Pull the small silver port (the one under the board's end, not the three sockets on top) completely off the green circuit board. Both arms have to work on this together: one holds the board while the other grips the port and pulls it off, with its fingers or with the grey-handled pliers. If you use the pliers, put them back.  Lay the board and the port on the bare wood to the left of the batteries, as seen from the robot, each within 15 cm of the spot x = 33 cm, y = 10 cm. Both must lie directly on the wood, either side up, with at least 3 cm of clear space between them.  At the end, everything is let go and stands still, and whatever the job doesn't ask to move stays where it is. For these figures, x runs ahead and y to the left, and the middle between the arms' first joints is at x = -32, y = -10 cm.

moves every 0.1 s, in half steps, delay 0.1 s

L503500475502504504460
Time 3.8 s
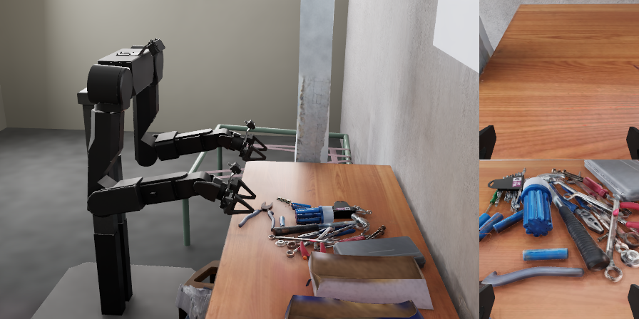C520 R511680634593537491491500400100e390678635 L526679749593535492491502400099e408678772

L505502455505506510460
L510496428506510513470
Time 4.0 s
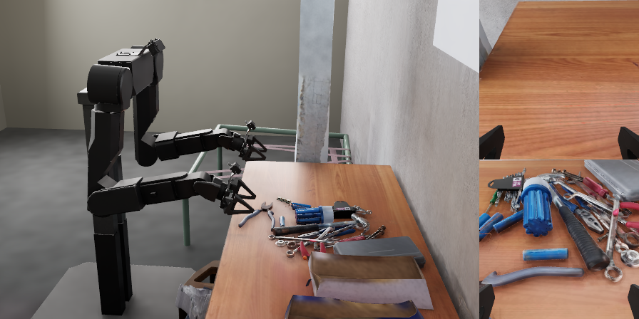C520 R511680634593537491491500400100e390678635 L526679745592538491489504401066e409679770

L511494418504512516491
L510494428506510513500
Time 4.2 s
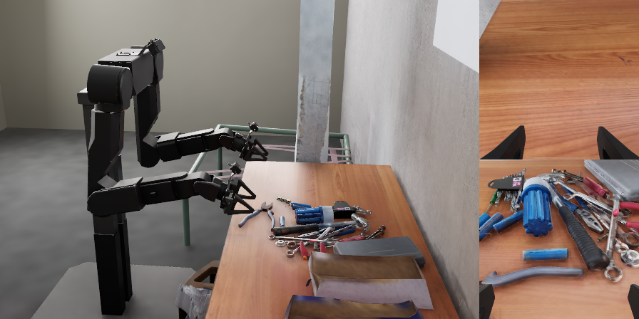C520 R511680634593537491491500400100e390678635 L527679736588545488484504401055e414679767

L511498432508512515500
L510502426506514519500
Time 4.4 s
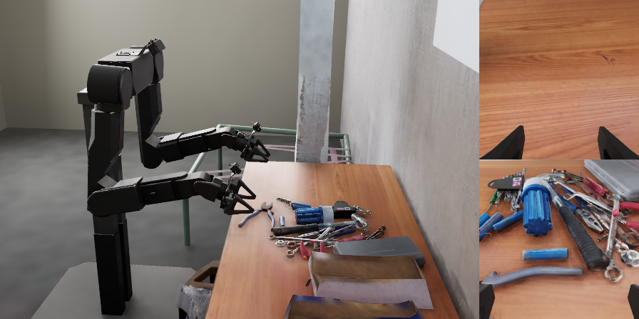C520 R511680634593537491491500400100e390678635 L528678731586549486481505402056e417679765

L511504434508512517500
L510510430508514519500
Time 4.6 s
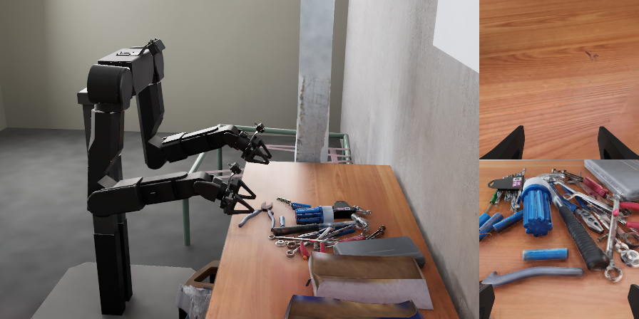C520 R511680634593537491491500400100e390678635 L529677724582554483476506403056e422679762

L508516427511516525500e563490487
L508512445508512519500e556490496
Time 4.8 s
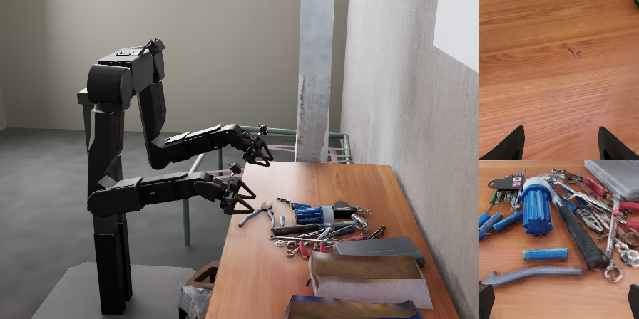C520 R511680634593537491491500400100e390678635 L530678715575562480469507405056e429678760

L510510445508516519500
L506522443511516529500
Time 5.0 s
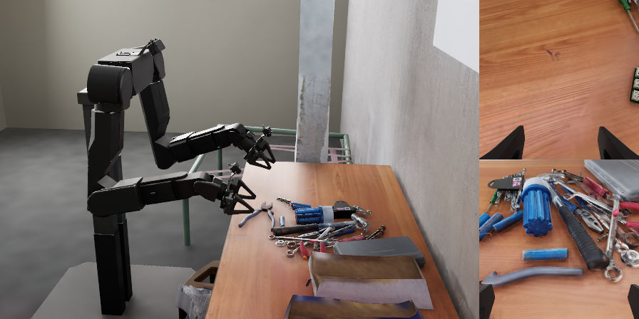C520 R511680634593537491491500400100e390678635 L530678712572566478465507406056e433677759

L512524430513520531500
L514514422511522529500
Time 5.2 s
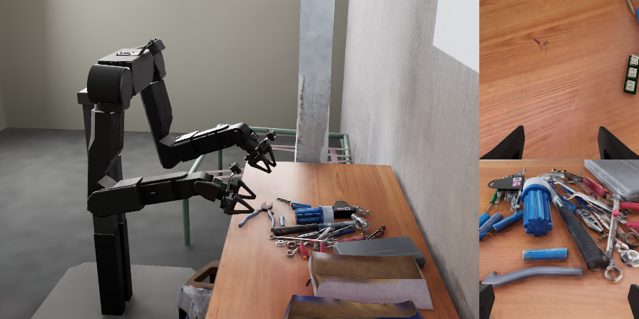C520 R511680634593537491491500400100e390678635 L531680704560576476456507410056e441675755

L509522433511520529500e576470480
L507530439511518531500e575468484
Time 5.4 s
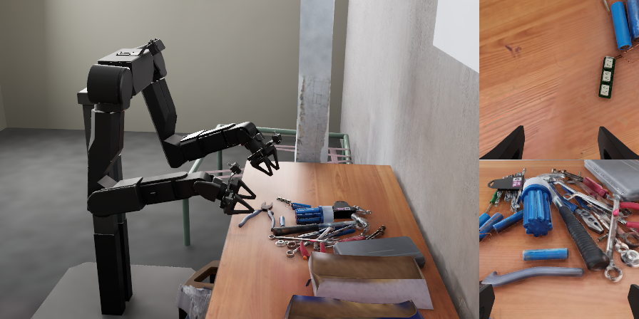C520 R511680634593537491491500400100e390678635 L531681696551582474449504414056e449672753

L504526467512512519500
L507526475510508517500
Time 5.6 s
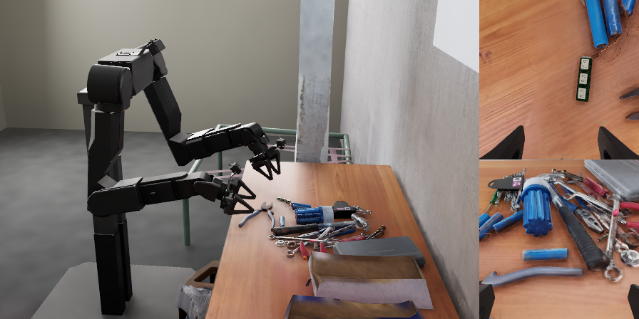C520 R511680634593537491491500400100e390678635 L533682693547585475446505416056e452671752

L498530468510510521500
L502526462508512521500e551470492
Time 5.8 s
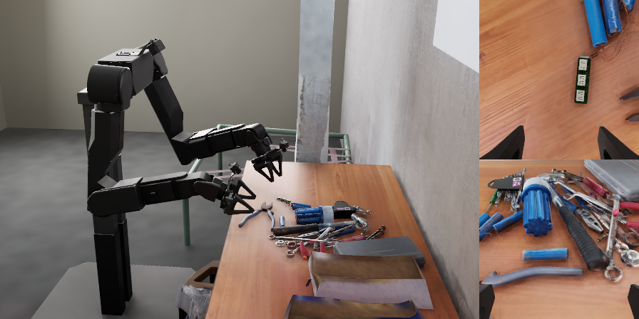C520 R511680634593537491491500400100e390678635 L532685691540589476443503418056e456669750

L505512473505508511500e545474507
L505518493511504505500
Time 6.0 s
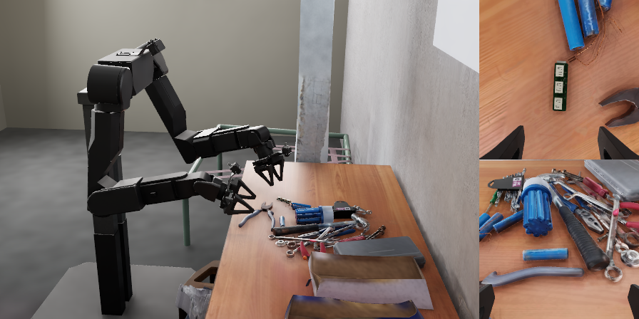C520 R511680634593537491491500400100e390678635 L532684684535590473438500421056e459666749

L505530506509500509500
L502530502507502509500
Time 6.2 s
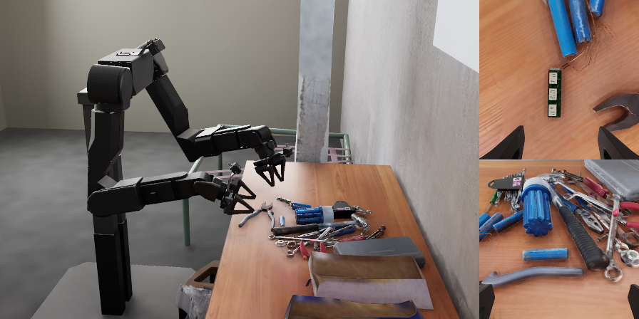C520 R511680634593537491491500400100e390678635 L532686685533591475439501421056e461665749

L504518496505502508500e527482511
L503514494505502506500e530478515
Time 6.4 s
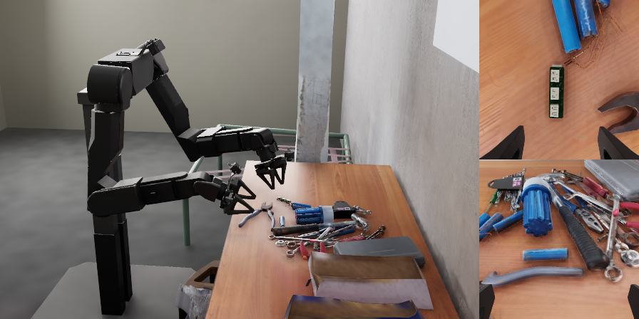C520 R511680634593537491491500400100e390678635 L532687682530592474438497421056e463664749

L506516501510504503500
L507522507507500505500
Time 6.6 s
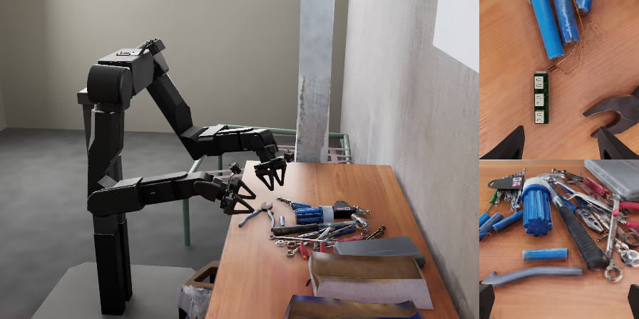C520 R511680634593537491491500400100e390678635 L533687681529593476437500423056e466662749

L503520506505500506500
L501514506e515488512
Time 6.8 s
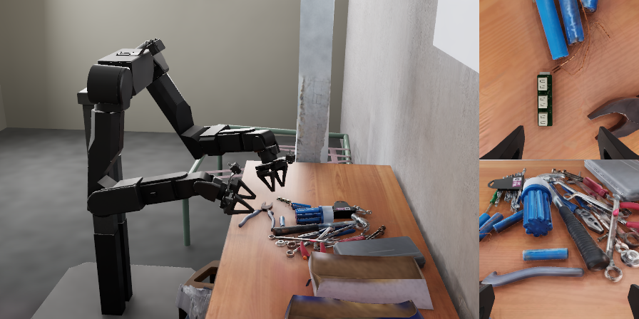C520 R511680634593537491491500400100e390678635 L532689680527593475437498423056e467661749

L501508506e514490515
L506508515508500499500
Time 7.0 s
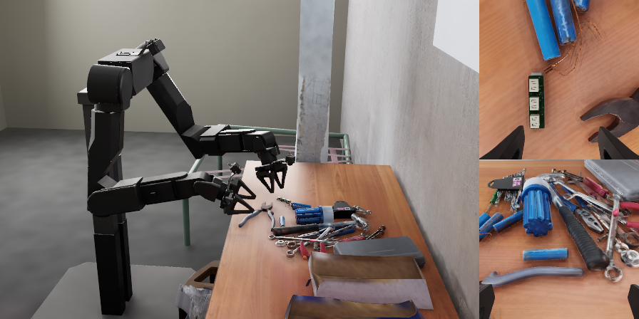C520 R511680634593537491491500400100e390678635 L532688679527593475435498424056e467661749

L506510517
L506510517
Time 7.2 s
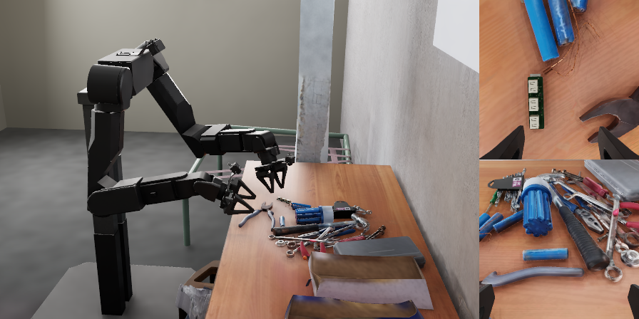C520 R511680634593537491491500400100e390678635 L532689680527593476436499423056e468660750

L504508514
L503504510
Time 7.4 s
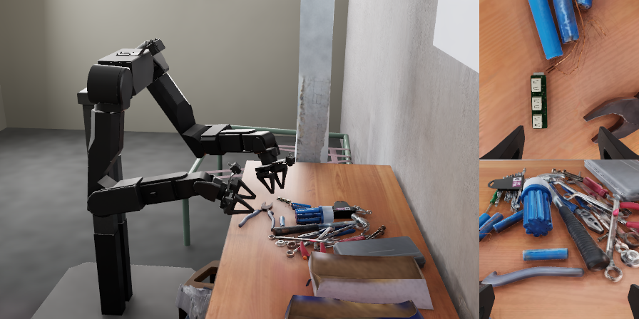C520 R511680634593537491491500400100e390678635 L532690681527594477436499423056e468660750

hold
hold
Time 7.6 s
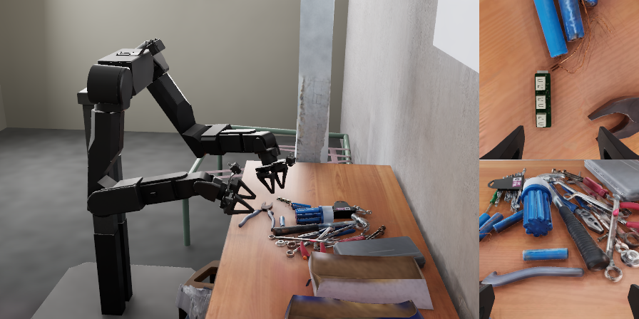C520 R511680634593537491491500400100e390678635 L533690681527594477436499423056e468660750

hold
L509514507
L516526514
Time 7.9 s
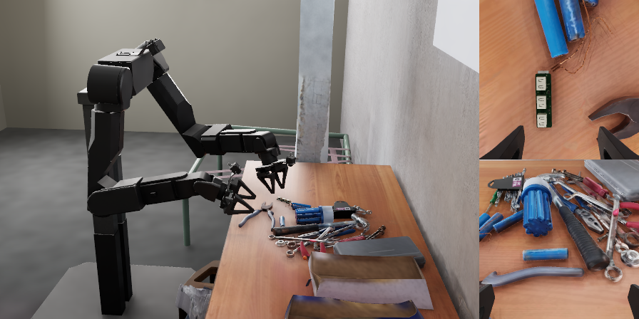C520 R511680634593537491491500400100e390678635 L533690681527593477436500423056e468660751

L512526517
L506524513
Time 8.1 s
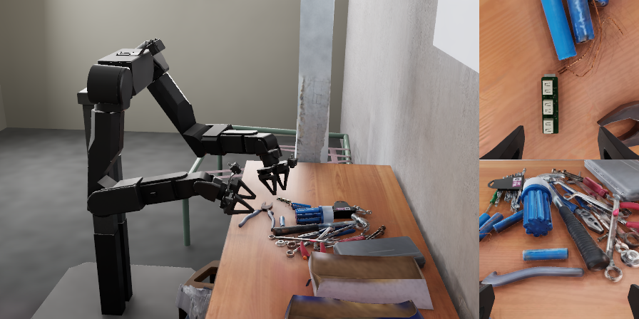C520 R511680634593537491491500400100e390678635 L535693684527594479437501423056e468660751

L504520504e510492517
L502522504e512490517
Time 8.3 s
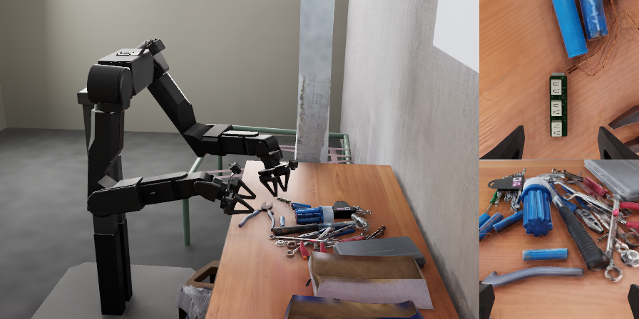C520 R511680634593537491491500400100e390678635 L535695684527594477437499423056e470659753

L505520511
L500516502
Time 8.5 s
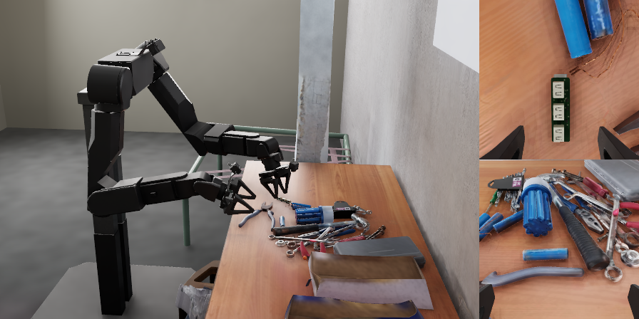C520 R511680634593537491491500400100e390678635 L536696685528594478437501422056e470659754

L496514496
L495516494
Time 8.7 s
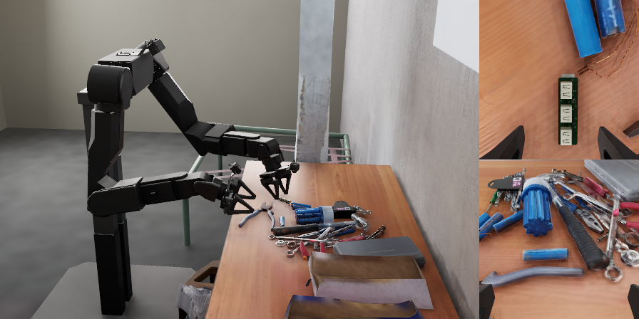C520 R511680634593537491491500400100e390678635 L537698685528594478437501422056e470659754

L495518494
L493516495e507494507
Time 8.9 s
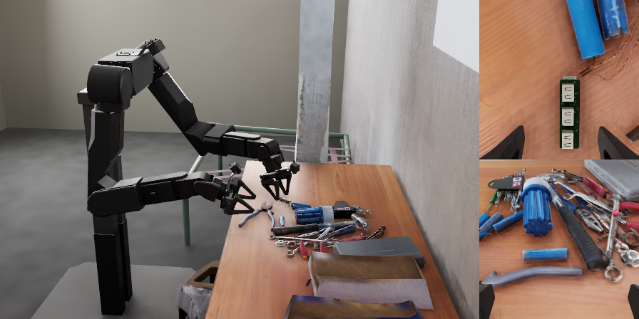C520 R511680634593537491491500400100e390678635 L537699685528594479437501422056e470658754

L493510495e507494507
hold
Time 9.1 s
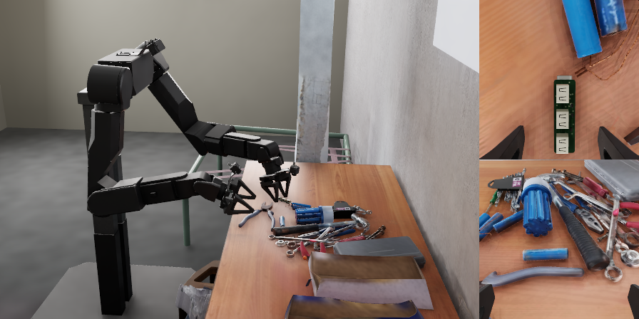C520 R511680634593537491491500400100e390678635 L536700684527594478436500423056e471658754

hold
hold
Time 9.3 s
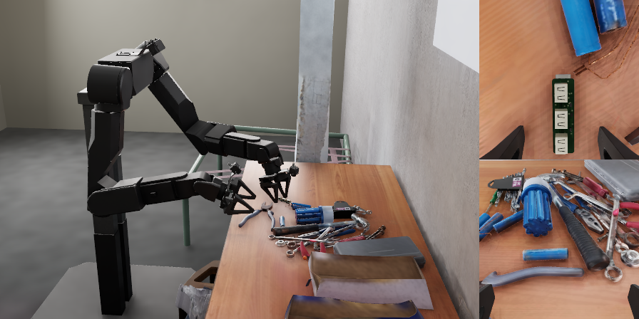C520 R511680634593537491491500400100e390678635 L536700685527594478436500423056e471658754

hold
L500500500498498500460
L500500500498498500460
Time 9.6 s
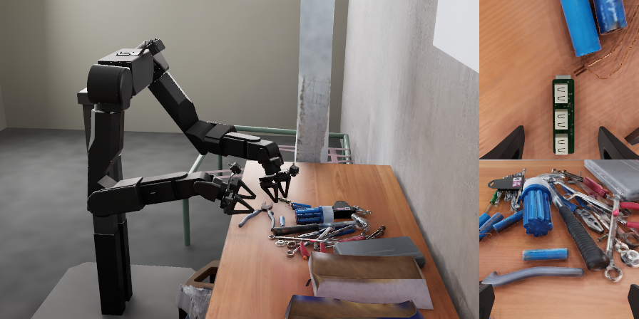C520 R511680634593537491491500400100e390678635 L536700685527594478437500423043e471658754

L498500498500500500460
L498500498500500500478
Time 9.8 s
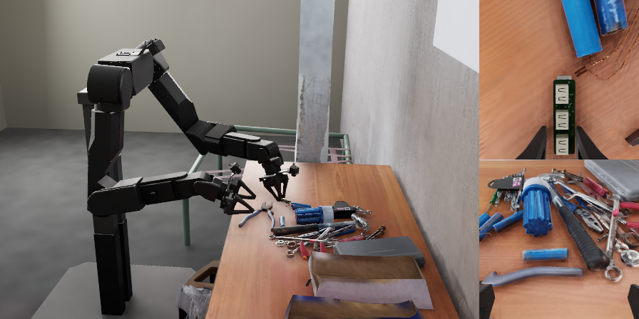C520 R511680634593537491491500400100e390678635 L536700685527594478437500423016e471658754

L498500498500500500486
L498500498500500500486
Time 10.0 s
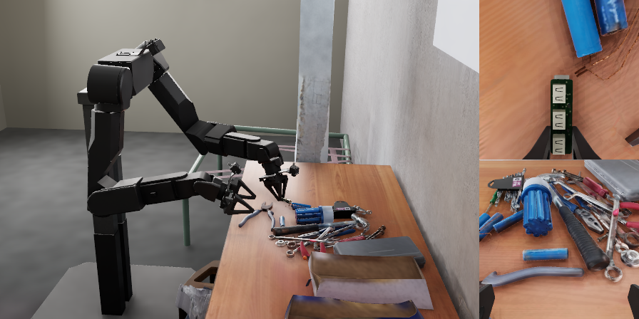C520 R511680634593537491491500400100e390678635 L536700685527594478437500423016e471658754

L498500498500500500486
R507478509496488496460 L500482500497508492490
R514458519491478491460 L502464502494514487490
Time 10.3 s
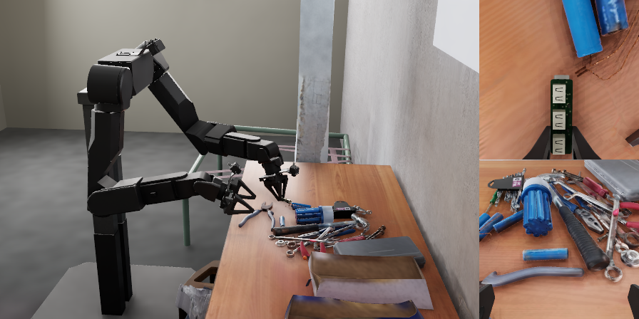C520 R511680636593537494493500400085e390678633 L536700685527593478436500423016e471658756

R525444521484470486460 L507454507490522479490
R534434531484468482467 L504458504487528473490
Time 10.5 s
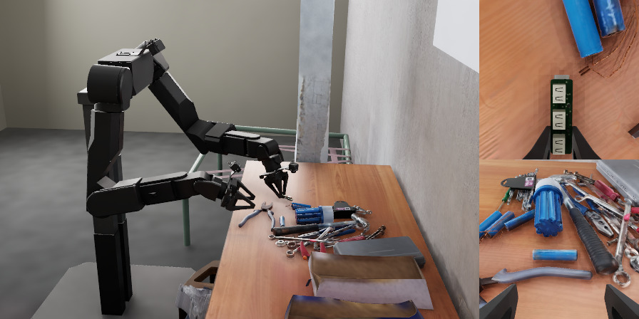C520 R513676638594533504506494400042e392677628 L538694686534589470429504430016e471657760

R538442536484466484483 L503466508489530473490
R535452540484466486495 L499474510491530475490
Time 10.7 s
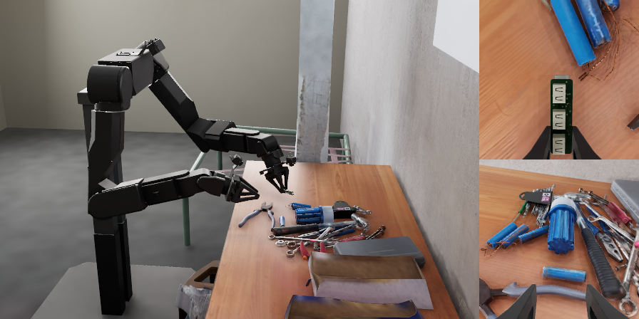C520 R516672642595529511515491401030e395676624 L539692687538586465424507435016e471657764

R536464538484466486500 L503474512489528475490
R539478540485466488500 L503472512489530473490
